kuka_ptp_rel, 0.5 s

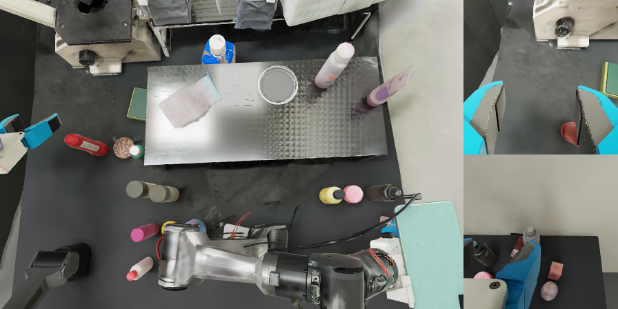R joints -98 43 -57 8 61 128, -7 -542 248, -3 -73 -68, -100 4 0, 74. L joints -2 59 -59 6 46 130, 358 271 178, 71 0 -71, -1 -100 0, 80. Camera 120 -193 855, 15 0 -99, -10 -100 -1

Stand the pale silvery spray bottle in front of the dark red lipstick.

R: PTP_REL {A1 1.47, A2 -0.08, A3 -0.05, A4 -1.24, A5 -0.07, A6 1.61}
L: GRIP(79.7)
